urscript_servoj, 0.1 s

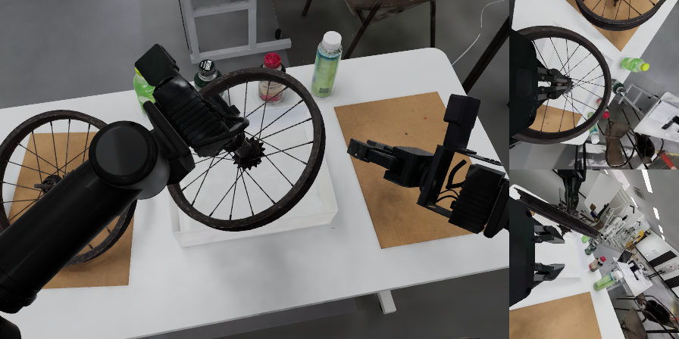R joints -11 -51 23 -106 -91 27 -10, 516 -193 217, 71 54 -46, 22 -78 -59, 44. L joints -55 29 -60 -93 133 7 74, 553 48 253, 42 -20 -89, 42 -82 39, 9. Camera 142 49 892, 46 -6 -88, -12 -99 0
servoj([-0.1845, -0.8899, 0.3972, -1.8440, -1.5885, 0.4745, -0.1758]) # right
rq_move(149) # right
servoj([-0.9651, 0.5068, -1.0435, -1.6208, 2.3296, 0.1161, 1.2899]) # left
rq_move(233) # left

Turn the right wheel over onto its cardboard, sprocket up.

servoj([-0.1005, -0.9114, 0.3339, -1.8839, -1.7197, 0.4563, -0.1339]) # right
rq_move(148) # right
servoj([-0.9199, 0.6170, -0.9763, -1.7165, 2.4062, 0.1551, 1.1472]) # left
rq_move(255) # left
